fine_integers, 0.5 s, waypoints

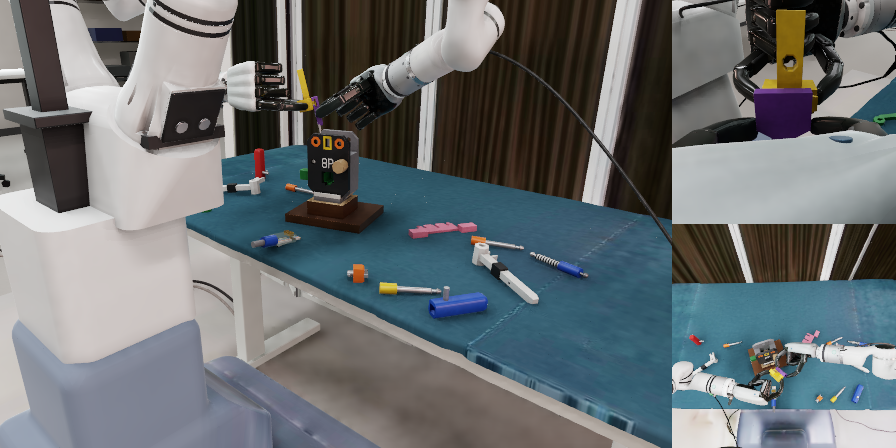R 343 -17 246, -72 66 -22, 69 71 -13, 39, tips -12 95 124, -26 125 149, -24 69 86, -40 74 73, -55 78 62. L 328 6 256, 66 -71 -26, -70 -70 12, 39, tips -12 92 124, 3 127 151, 10 72 83, 28 75 80, 45 79 71. Camera -314 -648 377, 70 63 -35, 67 -74 0
34268,-1748,24650,-7672,-16467,-4376,3873,-1158,9469,12429,-2579,12519,14922,-2387,6879,8597,-3953,7440,7344,-5527,7751,6204,32774,590,25628,20001,-7234,14534,3883,-1195,9209,12422,286,12737,15127,1020,7240,8318,2842,7524,7986,4500,7948,7066

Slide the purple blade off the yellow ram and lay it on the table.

33298,-2599,24735,-7653,-16453,-4338,0,-1170,9458,12440,-2579,12606,14936,-2386,6880,8596,-3952,7440,7344,-5527,7751,6203,32771,635,25432,20057,-7275,14522,0,-1189,9184,12457,286,12738,15127,1020,7240,8316,2842,7524,7986,4500,7948,7065
